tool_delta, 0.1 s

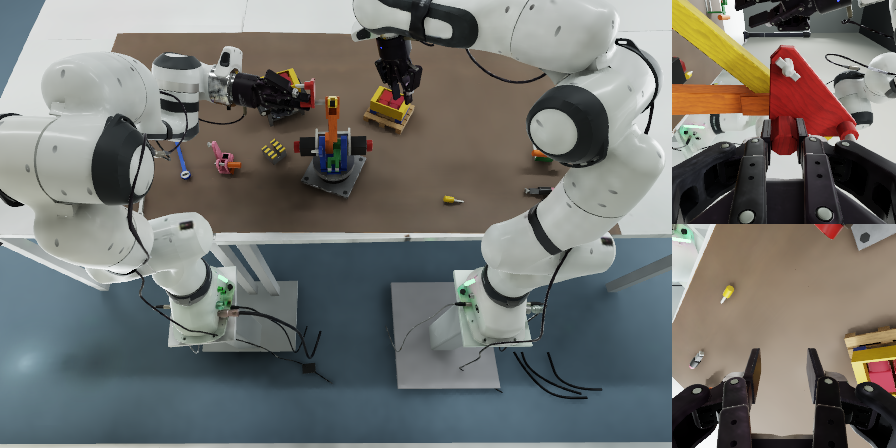R 156 747 702, 26 92 -29, -60 39 70, 39. L -85 686 633, 97 1 -25, 1 -100 -1, 23. Camera 982, -2 91 42, 100 2 0

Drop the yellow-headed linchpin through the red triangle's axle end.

R494482540501488518501 L500500500500500500478
